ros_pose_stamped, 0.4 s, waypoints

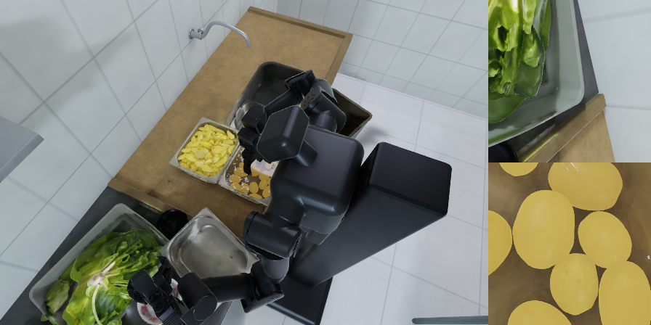R 229 -192 51, -14 3 -99, 24 97 0, 70. L 379 434 242, 76 -32 -57, -39 -92 0, 103. Camera -13 443 1281, 21 -45 -86, -90 -43 0
right_pose: {position: {x: 0.2292, y: -0.1924, z: 0.0507}, orientation: {x: -0.121, y: -0.990, z: -0.007, w: 0.072}}
right_gripper: {position: 0.0703}
left_pose: {position: {x: 0.3787, y: 0.4336, z: 0.2423}, orientation: {x: 0.867, y: -0.177, z: 0.456, w: 0.093}}
left_gripper: {position: 0.1030}

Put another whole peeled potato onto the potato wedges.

right_pose: {position: {x: 0.2249, y: -0.1902, z: 0.0276}, orientation: {x: -0.120, y: -0.990, z: -0.008, w: 0.073}}
right_gripper: {position: 0.0716}
